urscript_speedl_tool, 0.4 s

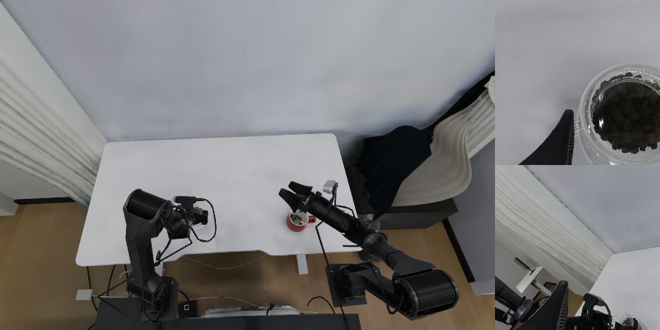R 131 752 357, -82 -2 57, 38 71 59, 99. L -220 1049 387, -2 83 55, 100 2 1, 90. Camera 1160, 0 86 51, 100 -1 0

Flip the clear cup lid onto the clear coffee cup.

speedl(in_tool([0.000, 0.000, 0.000, 0.00, 0.00, 0.00]), a=5) # right
rq_move(0) # right
speedl(in_tool([-0.011, 0.002, 0.018, -0.01, 0.01, -0.01]), a=5) # left
rq_move(55) # left
